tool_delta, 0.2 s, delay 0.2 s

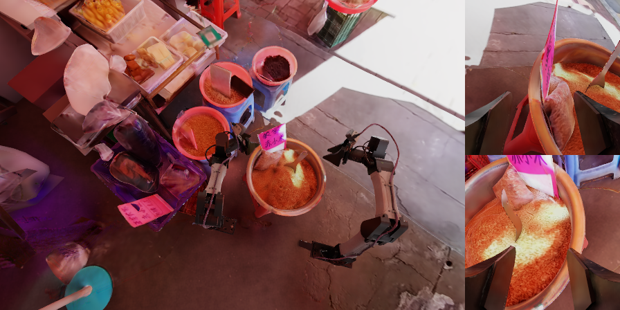R 465 964 299, -79 41 46, 60 38 70, 57. L 102 976 373, 86 14 50, 51 -37 -77, 68. Camera 1671, 0 96 29, 100 0 0

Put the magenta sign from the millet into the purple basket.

R499500500500500500499 L485504557489501501497
